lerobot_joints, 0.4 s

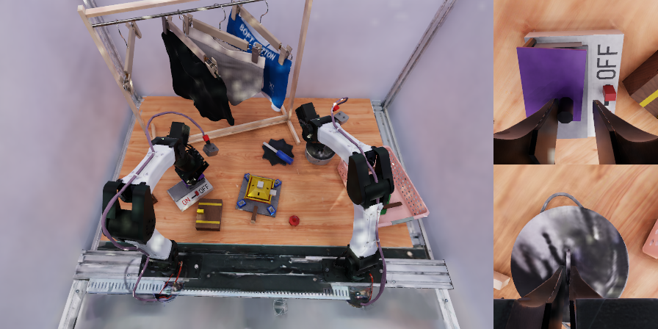R joints 20 118 93 -45 42 61, 457 -237 81, 46 -54 -70, -76 -65 0, 4. L joints -6 89 63 -50 14 42, 296 255 80, 21 -27 -94, -76 -65 2, 33. Camera -165 40 956, 51 2 -86, 2 -100 -1
{"right_j1.pos": 20.0, "right_j2.pos": 118.0, "right_j3.pos": 93.2, "right_j4.pos": -44.7, "right_j5.pos": 41.8, "right_j6.pos": 61.3, "right_grip.pos": 4, "left_j1.pos": -6.2, "left_j2.pos": 89.4, "left_j3.pos": 63.4, "left_j4.pos": -49.6, "left_j5.pos": 13.9, "left_j6.pos": 41.6, "left_grip.pos": 38}

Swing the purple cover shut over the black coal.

{"right_j1.pos": 20.0, "right_j2.pos": 118.0, "right_j3.pos": 93.2, "right_j4.pos": -44.7, "right_j5.pos": 41.8, "right_j6.pos": 61.3, "right_grip.pos": 0, "left_j1.pos": -7.3, "left_j2.pos": 87.5, "left_j3.pos": 61.5, "left_j4.pos": -48.5, "left_j5.pos": 12.5, "left_j6.pos": 40.0, "left_grip.pos": 37}
